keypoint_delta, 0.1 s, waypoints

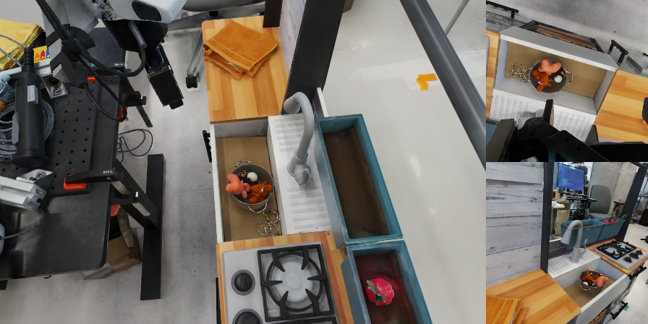R -128 411 350, 10 99 2, -39 2 92, 88. Camera 701, -1 89 45, 100 1 0

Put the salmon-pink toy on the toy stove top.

R528548482499501503499499503
